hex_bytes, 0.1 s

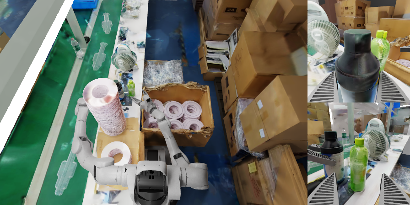R -124 1192 802, -55 27 79, 82 0 57, 104. L -294 1200 860, 62 38 68, 74 -1 -67, 101. Camera 1321, 1 86 52, 100 -1 0

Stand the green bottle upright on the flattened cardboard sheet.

8008008008008008002078617FE7AF80280F80639F
